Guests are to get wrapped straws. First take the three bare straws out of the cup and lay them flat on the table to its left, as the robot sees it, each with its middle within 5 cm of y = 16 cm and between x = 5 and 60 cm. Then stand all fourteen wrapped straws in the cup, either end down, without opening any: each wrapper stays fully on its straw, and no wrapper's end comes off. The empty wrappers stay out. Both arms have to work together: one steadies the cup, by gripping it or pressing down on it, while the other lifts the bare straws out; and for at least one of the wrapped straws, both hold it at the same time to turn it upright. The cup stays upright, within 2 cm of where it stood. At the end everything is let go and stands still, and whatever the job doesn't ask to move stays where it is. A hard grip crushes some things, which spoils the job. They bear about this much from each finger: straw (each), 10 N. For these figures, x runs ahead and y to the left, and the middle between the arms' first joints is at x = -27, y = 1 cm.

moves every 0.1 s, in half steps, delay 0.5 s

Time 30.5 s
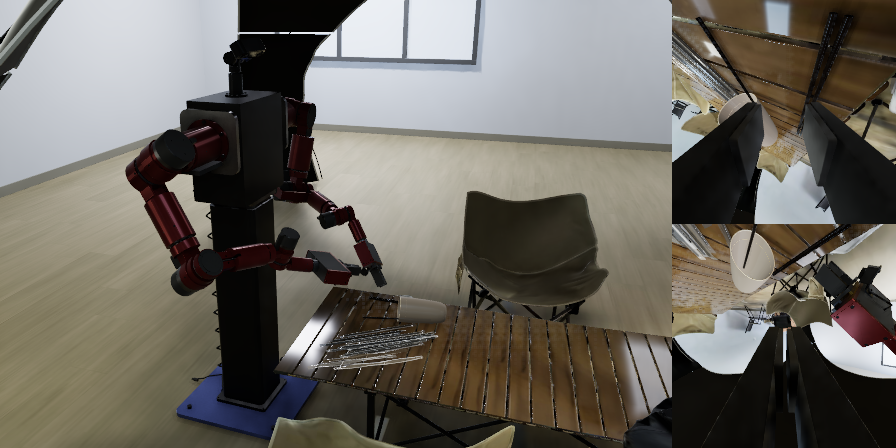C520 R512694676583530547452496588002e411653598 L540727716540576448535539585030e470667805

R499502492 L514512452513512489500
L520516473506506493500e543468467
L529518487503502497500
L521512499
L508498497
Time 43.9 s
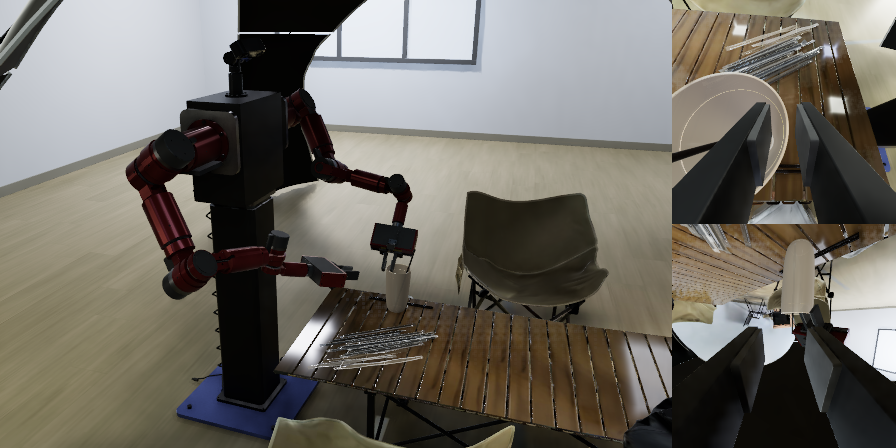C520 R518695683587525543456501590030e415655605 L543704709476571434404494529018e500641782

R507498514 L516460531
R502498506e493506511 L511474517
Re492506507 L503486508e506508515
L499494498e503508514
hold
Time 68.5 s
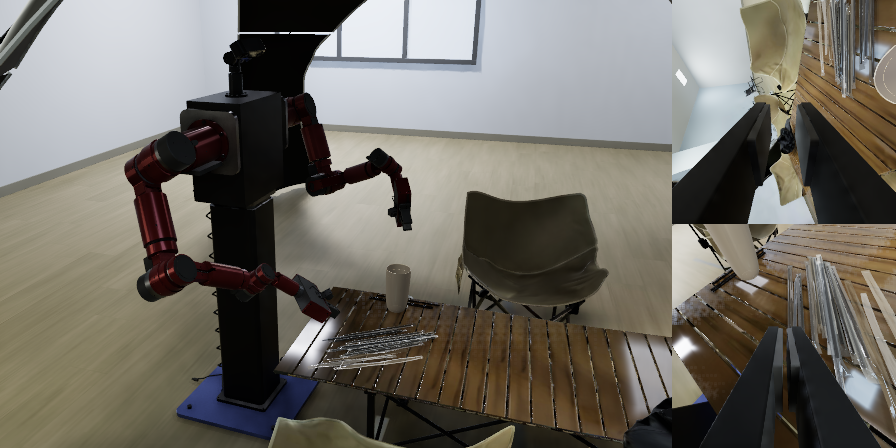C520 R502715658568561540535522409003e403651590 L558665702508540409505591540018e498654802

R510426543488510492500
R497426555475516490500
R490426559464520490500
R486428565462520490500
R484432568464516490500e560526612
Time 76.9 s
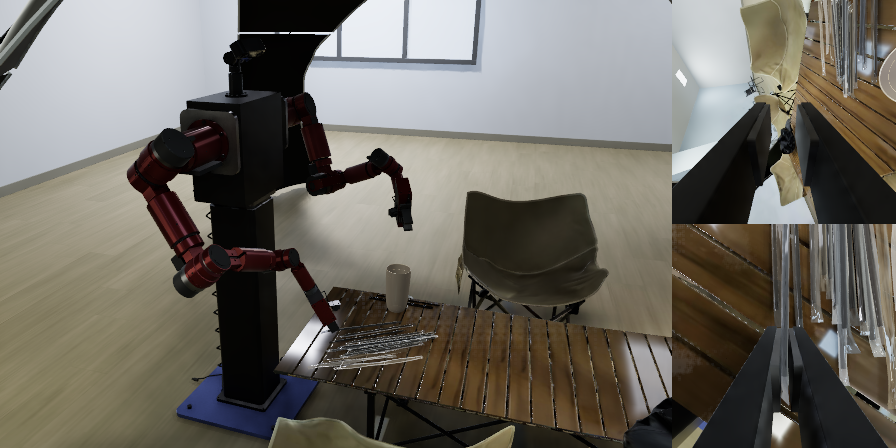C520 R498731657543589512527500404005e421651601 L556662702505540409505591541018e498653800

R503402509500502494500 L495506487
R504400511500502494500e511494502 L499502496
R507402519502502493500e517496513
R507404530502502495500
R512408538502504493500
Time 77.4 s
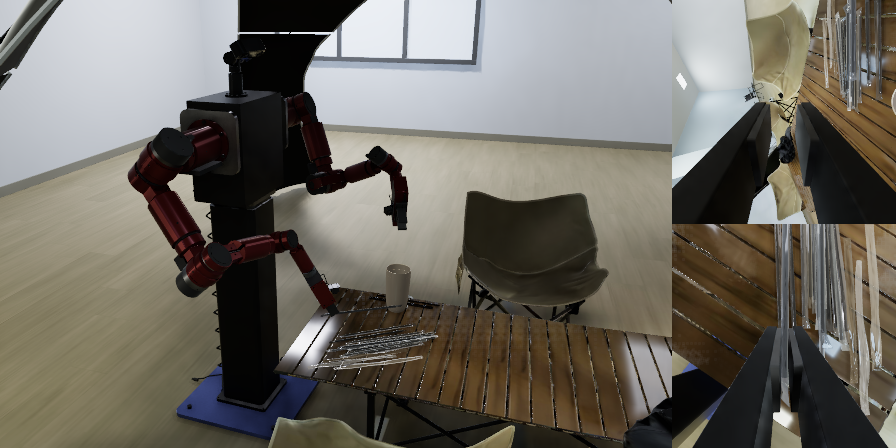C520 R498710657545588511526498404005e423648598 L552662694501541409502591541018e499652798

R518410549501502491500
R518418555500502494500
R520422559502502493500e544490567
R515444546502500493500e524500555
R506468534
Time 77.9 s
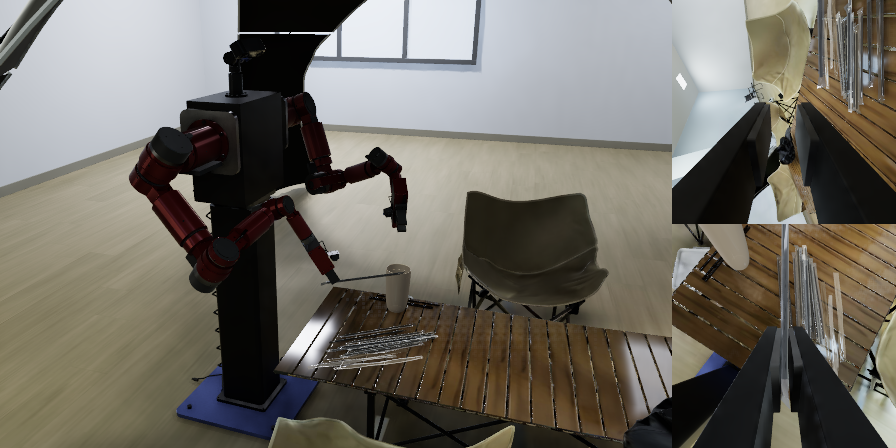C520 R499687662550586509523497403005e429645601 L552663694501541409502591541018e499652797

R504484516
R502494506
hold
hold
L499502496
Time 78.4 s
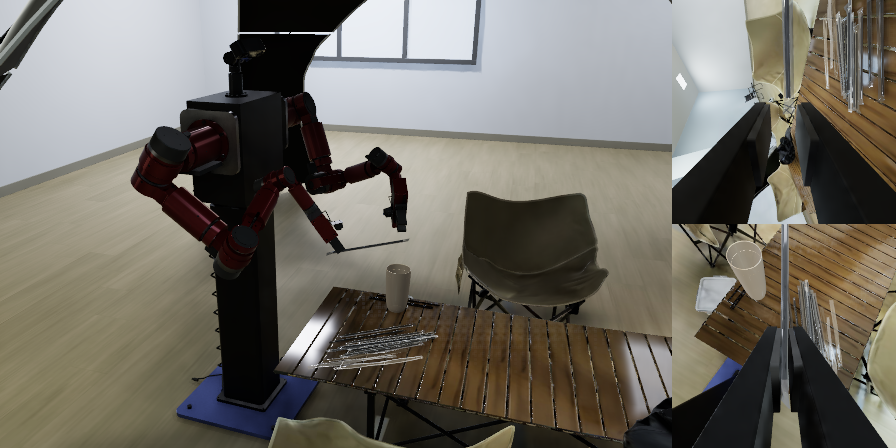C520 R503671674554584508522495403005e438642612 L552663694501541409502591541018e499652797

L499504492
L498510477
L498516465
L496518461
L496516461501500502500
L497514469
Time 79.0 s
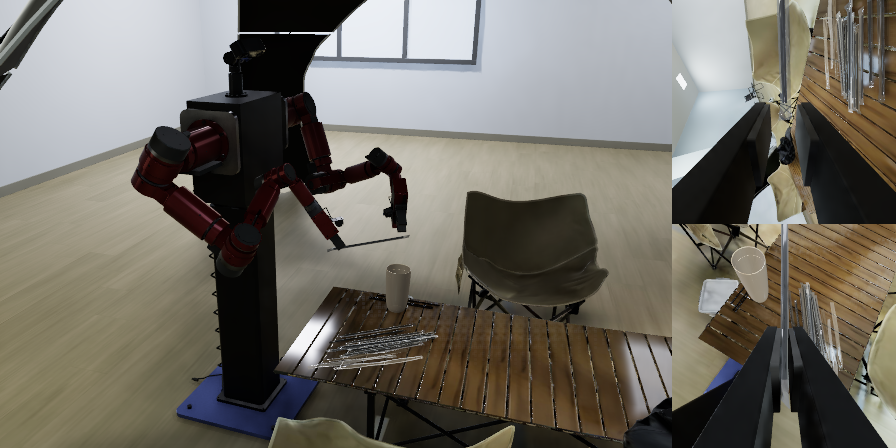C520 R503670674554584508522496403005e439641613 L552663693501541409502591541018e499652796

L499510475
L499506485500500500489
L499500496500500500489
hold
hold
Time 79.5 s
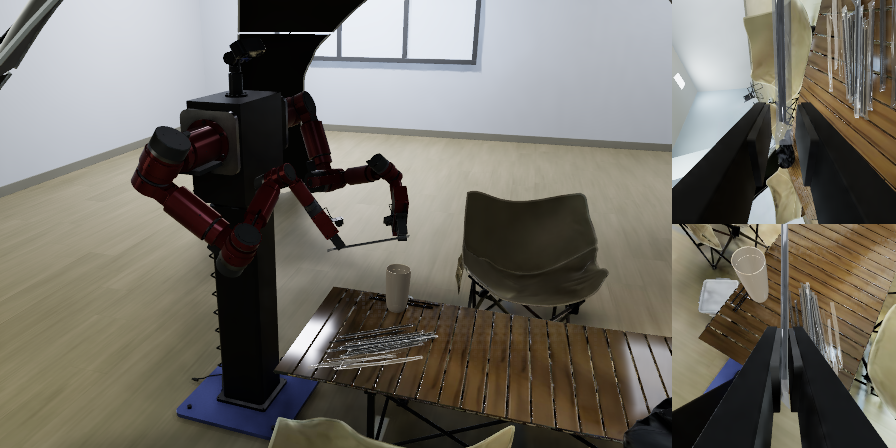C520 R503670674554584508522496403005e439641613 L552668684501541409502591541018e499649791

hold
hold
hold
hold
hold
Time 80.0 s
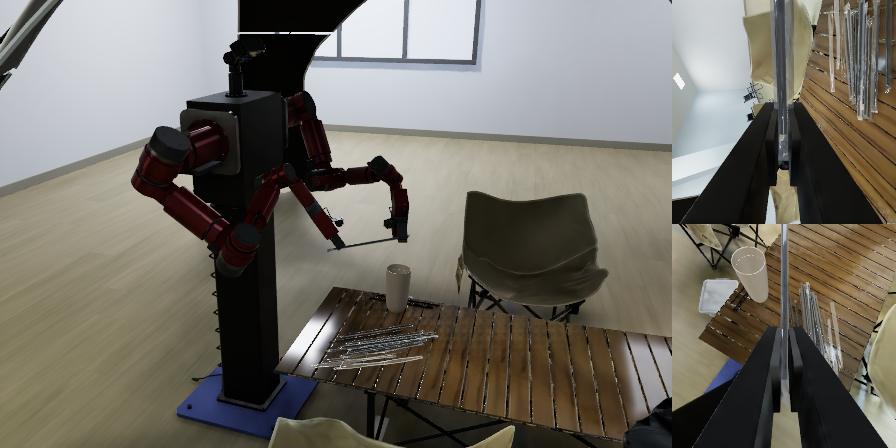C520 R503670674554584508522496402005e439641613 L552668682501541409502591541006e499648789

hold
L500500500500500500508
L500500500500500500508
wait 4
L500500500500500500493
L500500500500500500493
hold
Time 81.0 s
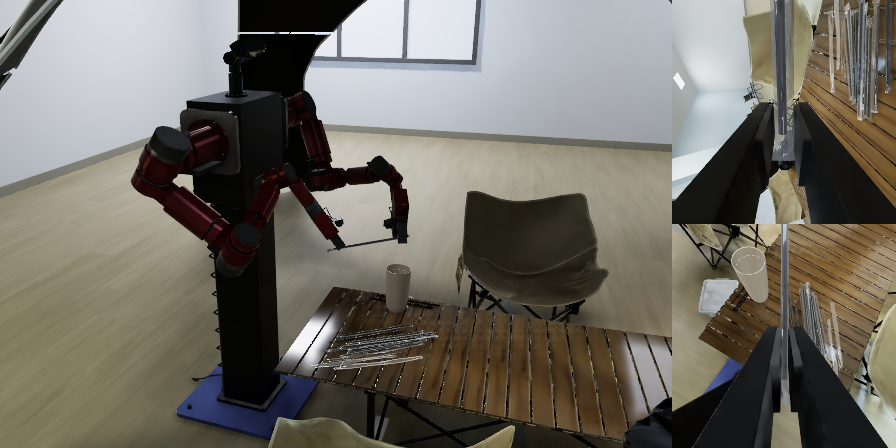C520 R503670674554584508522496402005e439641613 L552668682501541409502591541013e499648789

hold
hold
hold
hold
hold
hold
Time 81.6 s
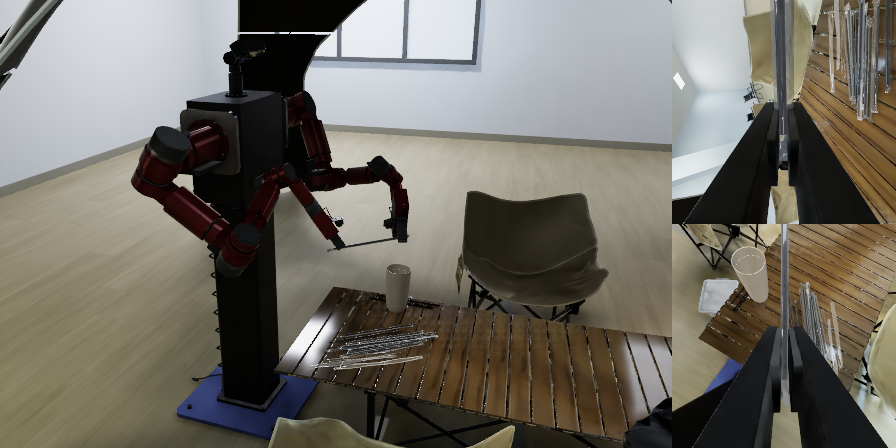C520 R503670674554584508522496402005e439641613 L552668682501541409502591541005e499648789

hold
R500500500500500500514
R500500500500500500508
R497502499
R495504498
R490512495499502503500e488516507
R485520495e484520508
R484522497501500504500
R485522495500500504500
R490512497499500503493
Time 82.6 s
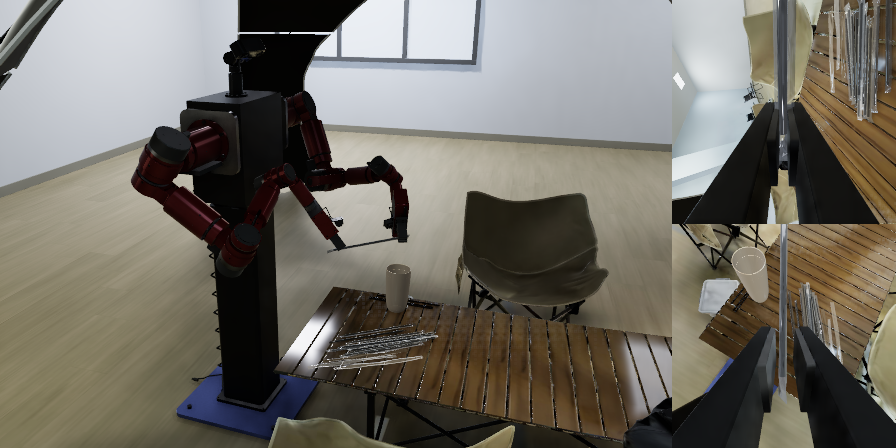C520 R503671674554584509522496403013e439642613 L552668682501541409502591541005e499648789

R496504500501500502493
hold
hold
hold
hold
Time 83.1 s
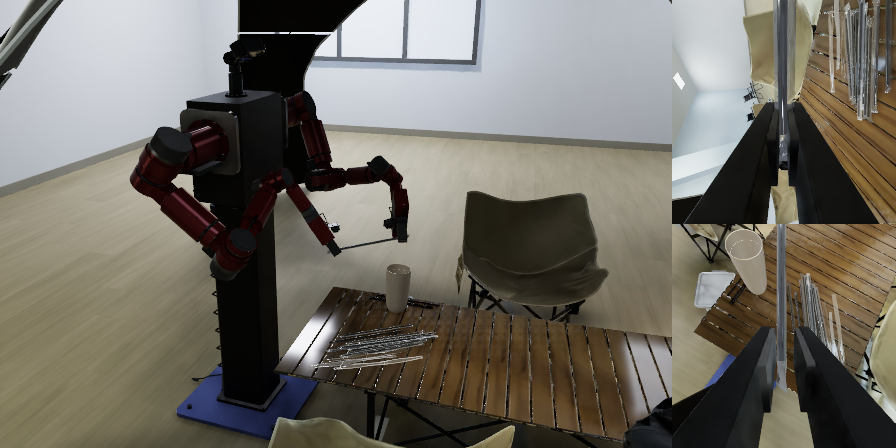C520 R500675673552585508521496402006e436645613 L552668682501541409502591541005e499648789

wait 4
R511494500500502489500 L508476497503502490500
R523490500503504480500 L517454494506504481500
R528490500506504475500 L520438491505504473500
R532488501506504470500 L520428491505504468500
R537488501507506468500 L517420487507506466500
R540486500507506466500e461528497 L514416486506506464500
R540486498505506462500e458530501 L510412486505506462500
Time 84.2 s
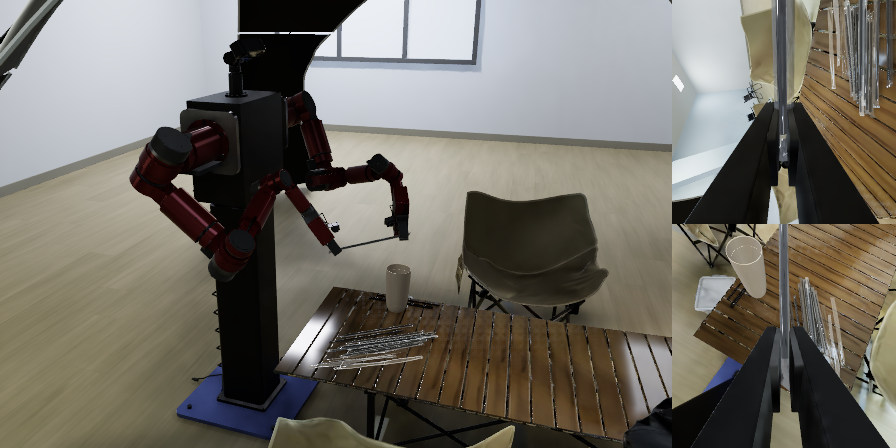C520 R502674673558581508520496402005e434646612 L554664682503543410509590543005e501646789

R543484501506508459500 L505410483506508459500
R544488499504508460500 L498412484508508457500
R545486501504506460500 L494414485507508455500
R545484501504506460500 L488420485505508456500
R549482499503506456500 L484422487505508456500
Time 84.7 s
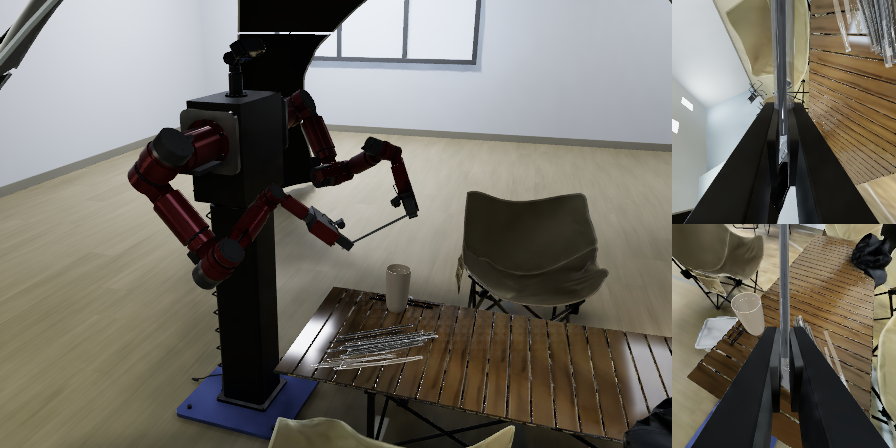C520 R513669674582556509514497401005e426651611 L559642679514545412539579547005e506639786

R548482502503506456500e500508530 L479430489503508456500
R546480502504506458500e514502538 L477438489503506456500
R544482503503506461500 L473448491504506458500e515488505
R544482503501506463500 L471454491503506461500e516488509
R541478506500506464500 L478462498502506465500
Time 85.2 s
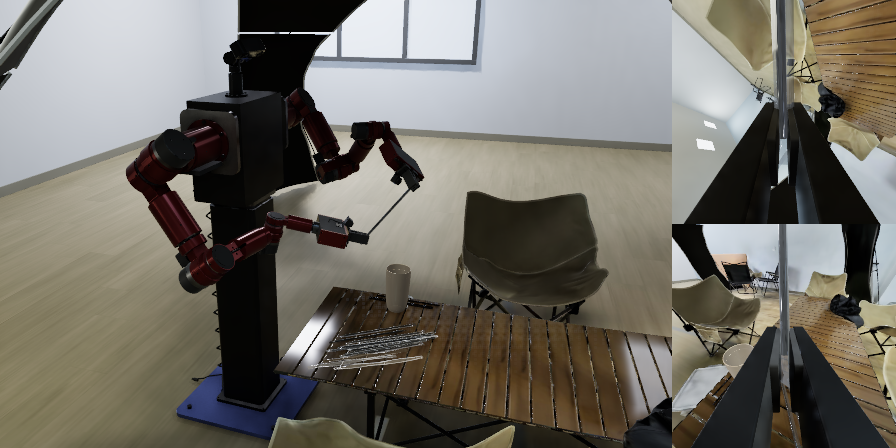C520 R526663674598517506506498400005e422655613 L557620675526542413571553547005e511632783

R537480508499504468500 L476470498501506468500
R531482508499502473508 L478476499500504472500
R526484507500502477500 L480482499502504476500
R515490507500502487500 L489490500501502487500
R503496508
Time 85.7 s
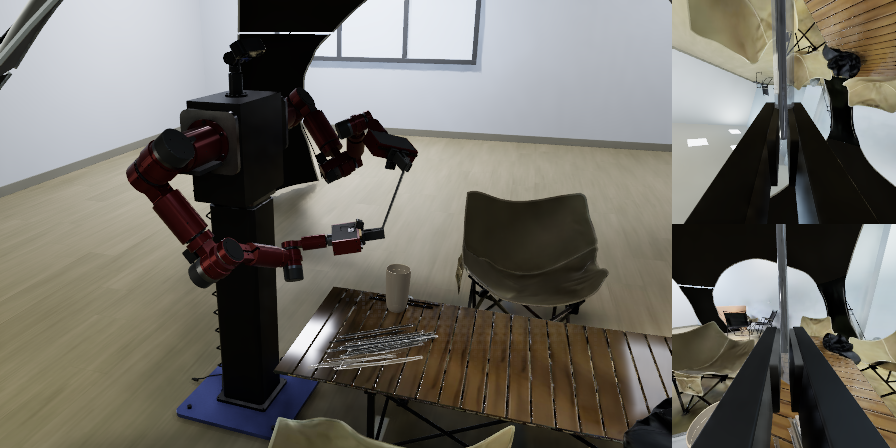C520 R539657674597477499499500400005e428653625 L550605673536531412588519543005e514629784

hold
hold
hold
R501498502500500500514
R500498500500500500509
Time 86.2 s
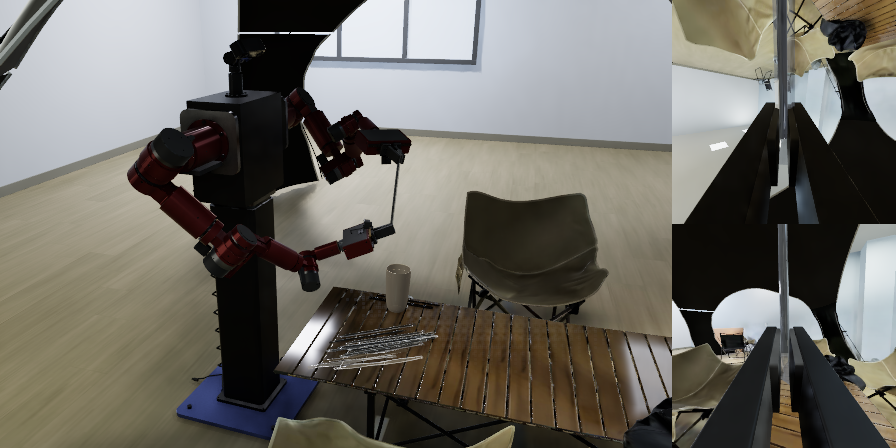C520 R543655675593464497497500400005e433650635 L546602673538526411591506541005e514630785

R481506501
R464514500
R452534492497496510500
R441550483492494520500
R442574459486490543500 L503510508
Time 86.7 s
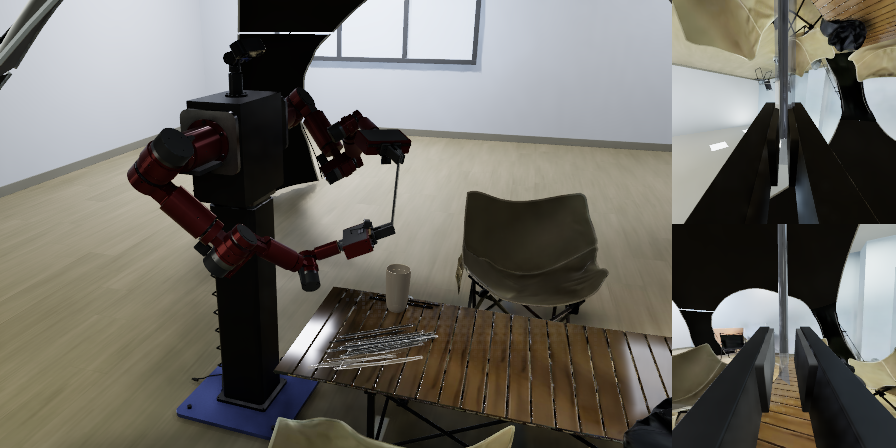C520 R543655675593464497497500400016e432651633 L546602673538526411591506541005e514630785

R446596445480484563500 L504520516499498498500
R446598428476484568500 L508544533499496498500
R446602428476484573500 L511564547499494498500
R445604431482486573500e457482429 L514578557501492497500
R447604436485490569500e497466439 L513582559501494497500
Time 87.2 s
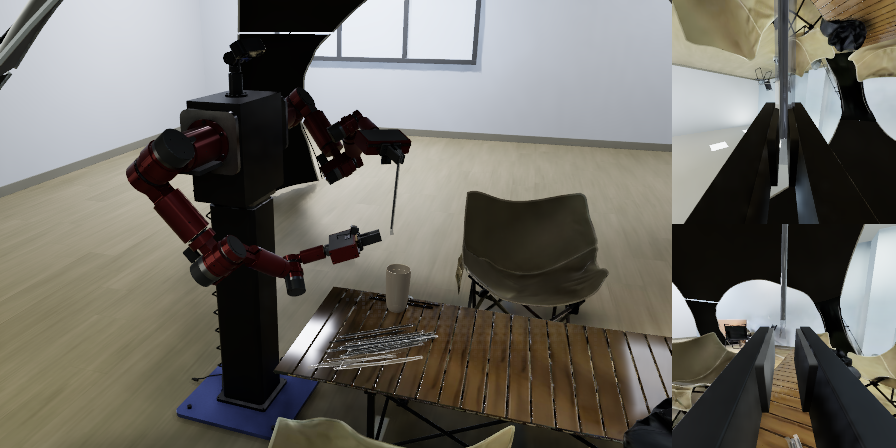C520 R530666673598482505504493400015e424654620 L546602673538526411591506541005e514632786

R448602440493496567500 L514582561501494497500
R453598441494500566500 L514582561501492497500
R454598440498504563500 L513582559501492497500
R460592442497506556500e551460494 L513584559502494499500
R472586459498506541500e534486511 L513588553500494500500
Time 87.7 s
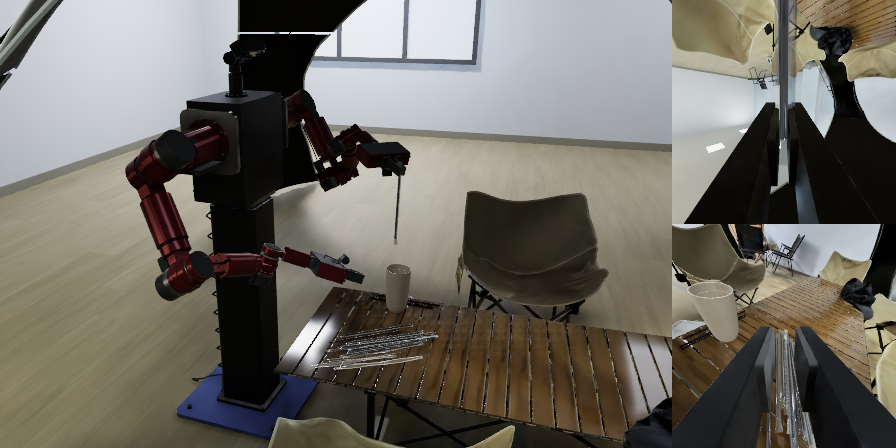C520 R514700655581557515528486405015e414650594 L550619687544524414589503546005e508645799

R487572481500504523500 L513594546
R493544492500502511500 L512604534498498507500e462524554
R500520500 L513610525496496508500e459522540
R501508502 L513614517496498508500
L511616513495500510500
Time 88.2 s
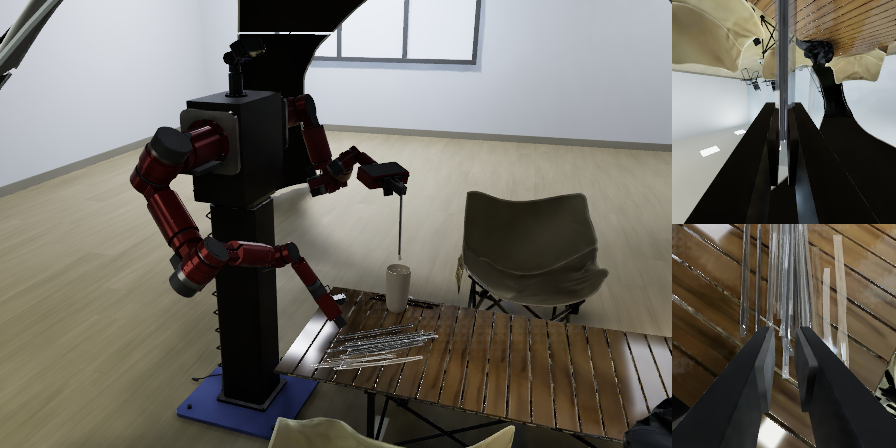C520 R503724642545588512528498404014e422641589 L553637700550522416586501551005e499657814

L510602511495498510500
L508592510495498510500
L507570506496500508500
L507554506498500505500
L503534503
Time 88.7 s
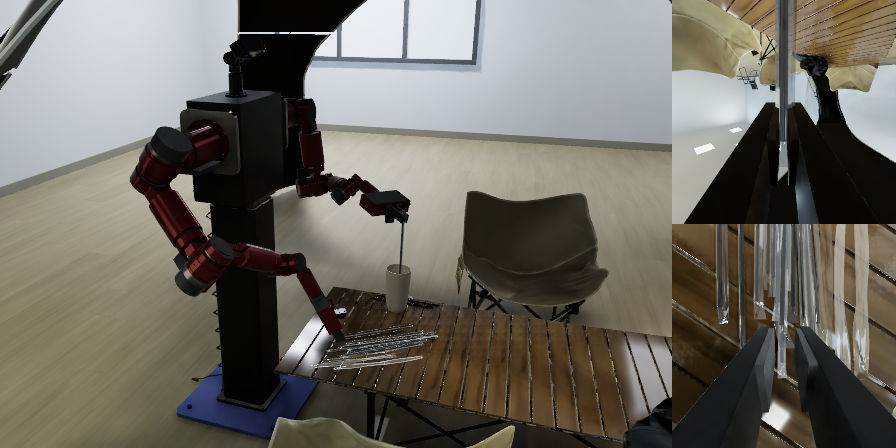C520 R502730641541591511527499404014e425642591 L556665706549520415585508551005e488664823

L501522502
L501510502
L501504502
hold
hold
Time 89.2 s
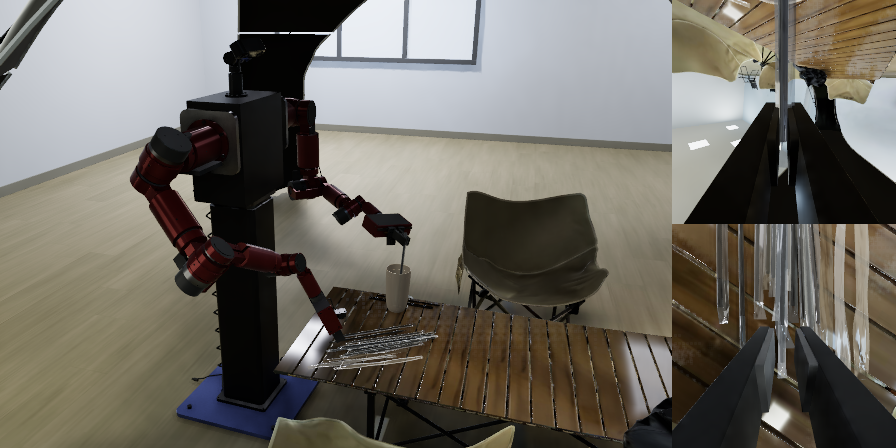C520 R502730641541591511527500404014e425642591 L558681708548520415585514551005e482666822

R508504504 L500500500498500501526
R515508505 L500500500498500501526
R533518514 L491492516501500502511
R547526519 L482480532
R538526516 L473474548
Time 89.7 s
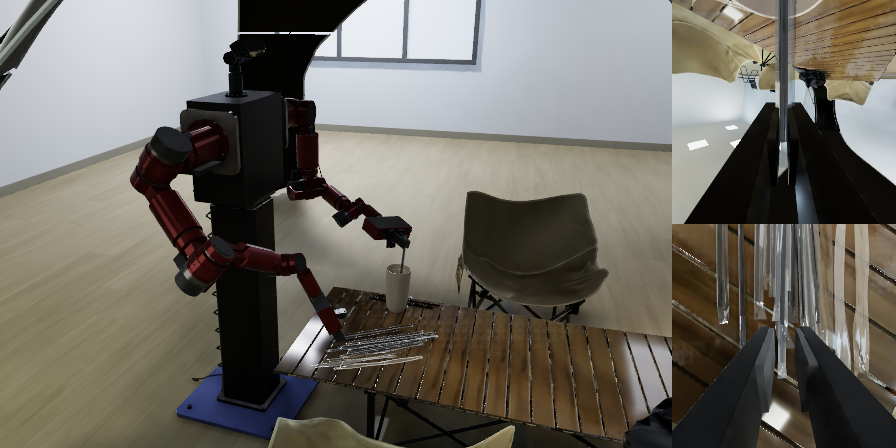C520 R502730641541591511527500404014e426642592 L558682708548520415585514551005e481666822

R526528512 L466472557
R513520506 L459472568
R503510503 L454472577
R500506500 L454478577
R497506499 L454480579
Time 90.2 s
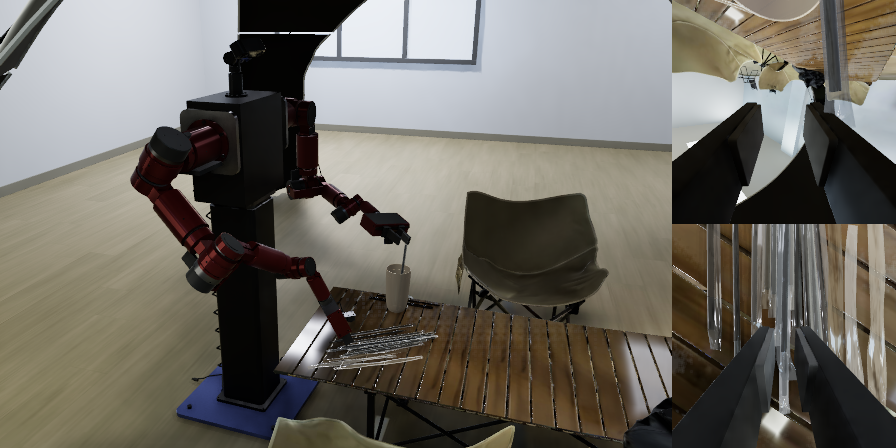C520 R511736644541591511527500404014e431642599 L554678716548521415584515552031e478666832

R497504499500500500492 L468488557
R500502500500500500492 L479492535
R500492500 L491494516
R499482498 L497500503
R499460498504506500500
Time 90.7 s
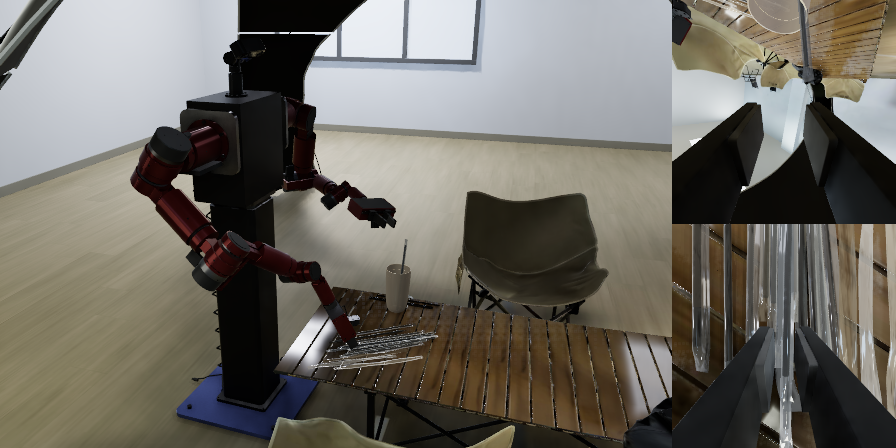C520 R512739645541591512528500404011e433642603 L543671735548521415584515551031e472664848

R497442499510510503500 Le509496507
R494428496525526506500 Le509494507
R492418495540542509500e462500454
R493436492531534510500e465506468
R492460496524524506500
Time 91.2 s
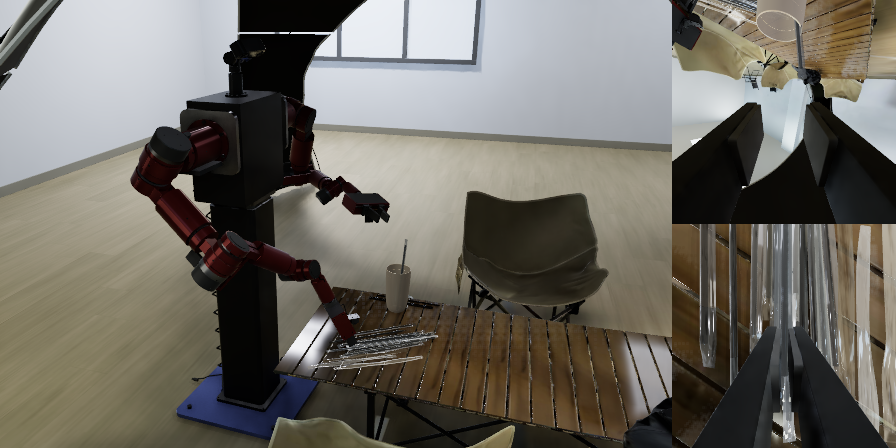C520 R511733645540591513525502403005e431642599 L541670738548521415584515551031e469662855

R497480499511512502500
R499498496
hold
hold
R502486510508506504500
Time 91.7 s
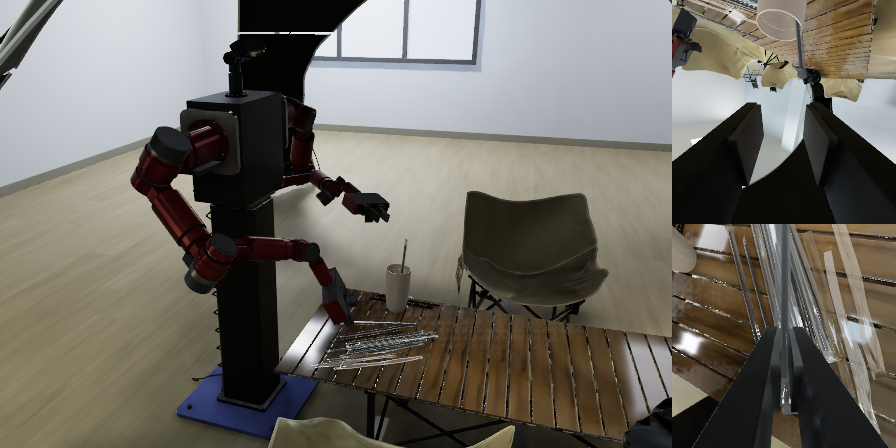C520 R510717645539588525499527404005e427640592 L541670738548521415584515551031e470662855

R504470522515512507500
R511436547531522514500
R515410569546532521500
R521394580551536524500
R520388584556538524500e513510525
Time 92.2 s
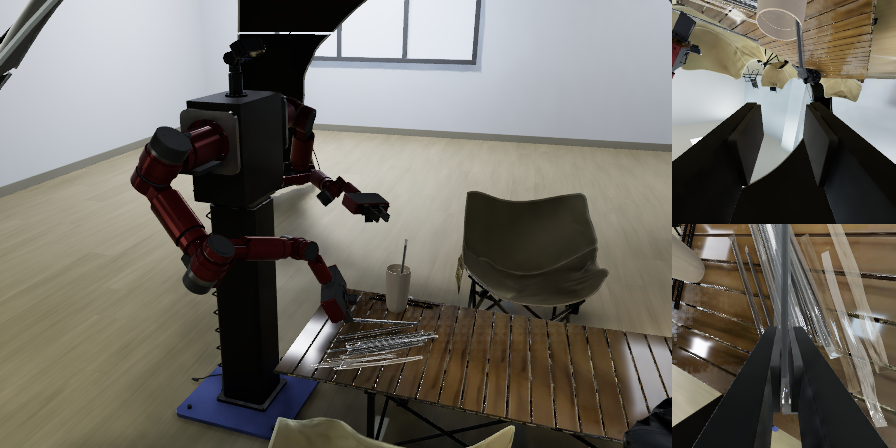C520 R509715646538588527494532405005e427639591 L541670738548521415584515551031e470661855

R522388583555538522500e505522532
R517390587556540526500
R518390585556540526500
R518392583554538525500
R529398579553542529500
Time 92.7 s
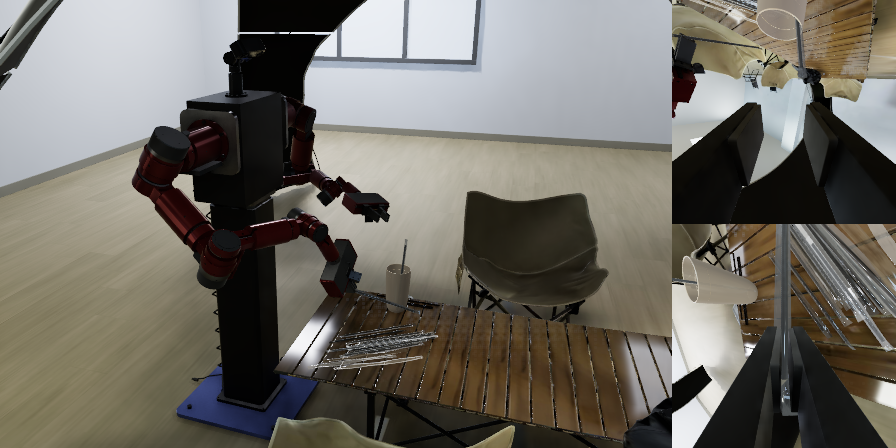C520 R513692662533579551461561431005e430638593 L541670738548521415584515551031e470661855

R543402576552548532500e513526565
R562414571551554539500e523520585
R576422568553558546500
R591432562548562550500
R600442557545564552500
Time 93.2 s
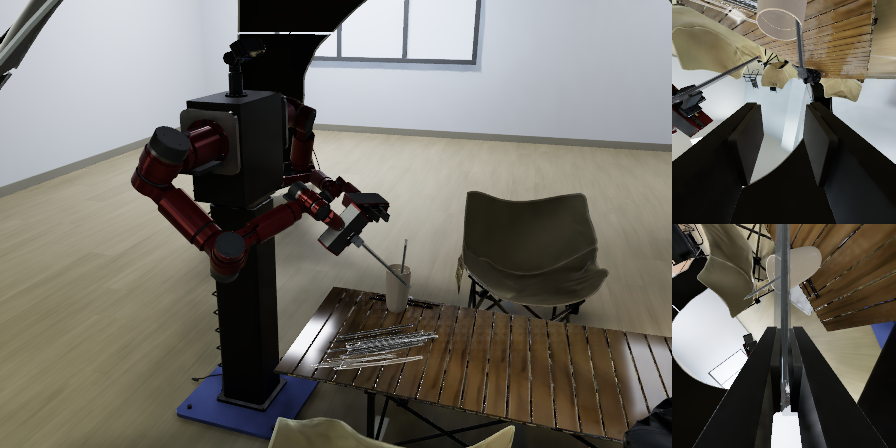C520 R519663685541555573426567492005e434642603 L541670738548521415584515551031e470661855

R577480546534548541500
R556516537524534530500e517480581
R529562521511518517500e495504555
R506596515500504506500
R501616502496502506500
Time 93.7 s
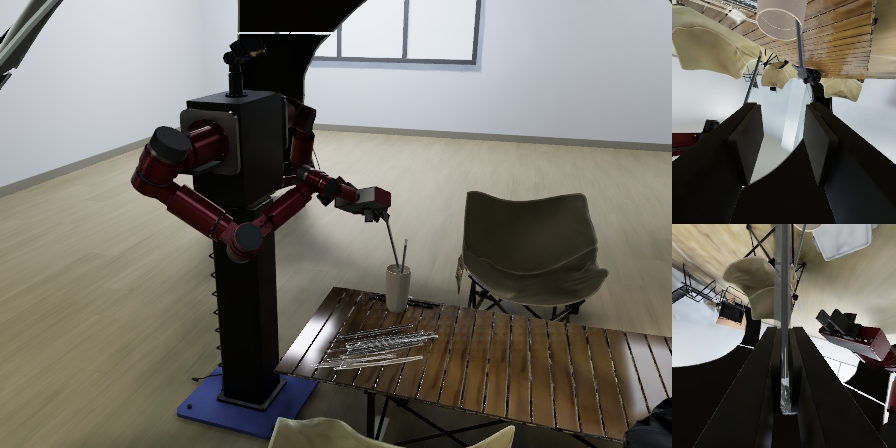C520 R544644700563546563425513565004e441642626 L541670738548521415584515551031e470661855

R499616503496500506500
R499602503496500506500
R498590501
R501570502
R498554501497500503500
